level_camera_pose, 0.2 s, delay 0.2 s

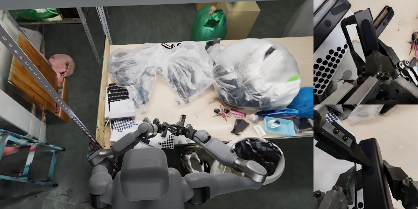R 107 1296 563, -64 59 49, 61 0 80, 42. L 103 1275 559, 57 72 40, 59 -70 40, 0. Camera 1395, 0 86 51, 100 0 0
R527824391436559549561500580042 L526819390557572540559430540000

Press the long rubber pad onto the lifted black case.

R527824391436559549561500580032 L522818393558570541558429539000
